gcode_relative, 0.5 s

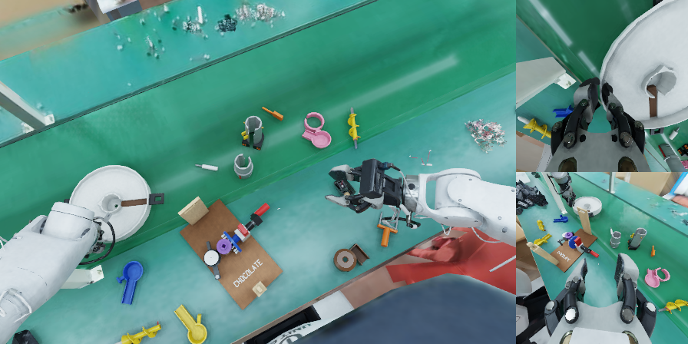R 322 -229 246, 58 74 -34, 79 -62 0, 51. L 495 358 56, 14 21 -97, 81 -59 -1, 4. Camera 216 4 910, 29 -14 -95, -44 -90 0

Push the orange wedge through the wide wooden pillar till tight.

T1 G91 G1 X0.0 Y0.0 Z0.0 A0.0 B0.0 C0.0 S52.2
T2 G91 G1 X0.0 Y-3.3 Z55.1 A0.0 B0.0 C-0.1 S0.0
